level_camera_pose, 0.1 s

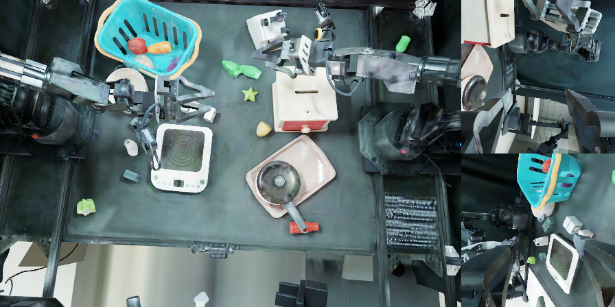R 74 713 380, -87 40 28, 45 89 12, 62. L -51 689 268, 98 17 -5, 17 -98 7, 62. Camera 942, 0 98 22, 100 0 0
R518678345413540528545589512062 L487672317598517495517402507062

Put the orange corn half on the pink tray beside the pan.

R522678348417543536547588504062 L479671317596528493528404506062
